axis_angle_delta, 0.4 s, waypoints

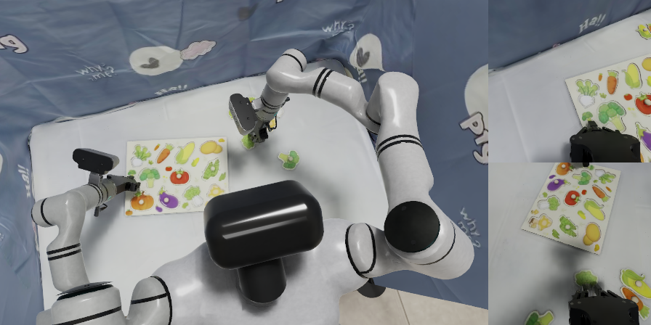R 365 -94 34, -3 21 -98, 99 16 0, 22. L 322 287 14, 36 -20 -91, -50 -87 0, 0. Camera 39 17 950, 26 -7 -96, -24 -97 0

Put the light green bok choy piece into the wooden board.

right position: -0.3 0.6 -2.0; rotation: -0.47 0.18 0.87 0.4; gripper: 2.2
left position: -0.2 0.0 -0.2; rotation: 0.21 0.97 -0.09 0.4; gripper: 0.3
